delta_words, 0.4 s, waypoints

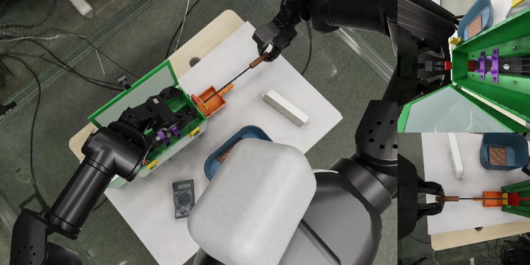R 222 1140 481, -20 97 -16, -61 0 79, 18. L -32 1010 286, 56 70 44, -61 -1 79, 56. Camera 1222, 0 98 19, 100 0 0

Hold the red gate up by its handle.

R left 9 up 1 near 7 tipaway 0 close 15 L right 22 down 26 away 14 tipaway 0 close 37
